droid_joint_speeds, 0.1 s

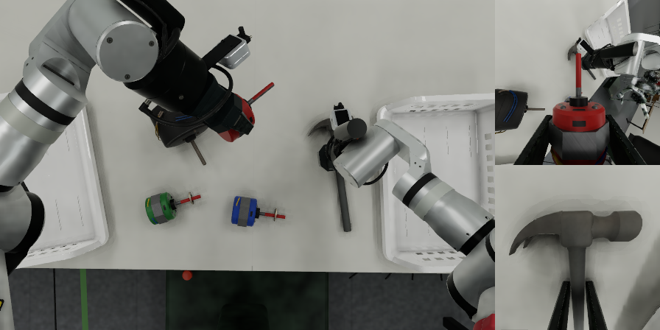R joints -54 -42 66 -67 -58 57 -56, 336 -217 16, 0 0 -100, 16 -99 0, 20. L joints -77 41 -46 -71 99 84 84, 389 36 301, -26 -52 -81, -48 -66 58, 70. Camera 303 -3 896, 1 1 -100, 2 -100 -1

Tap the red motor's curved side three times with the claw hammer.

[-0.05, -0.39, -0.04, -0.76, 0.01, 0.34, 0.34, 1.00, 0.00, 0.00, 0.00, 0.00, 0.00, 0.00, 0.00, 0.38]
